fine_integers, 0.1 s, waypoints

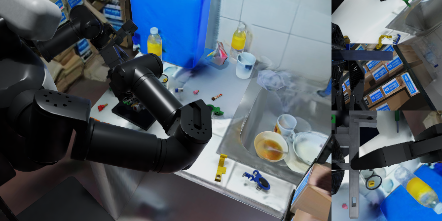R 430 -14 159, 61 34 -71, 78 -44 45, 10. L 440 15 164, -9 -97 -21, -56 -12 82, 16. Camera -143 -708 1068, 46 46 -76, 71 -70 0
43009,-1427,15927,23340,16252,11559,1008,43975,1536,16450,16904,-5926,3459,1606

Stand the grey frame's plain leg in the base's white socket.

42867,-1287,15927,23283,16307,11607,1729,43975,1536,16250,17065,-5889,3475,0
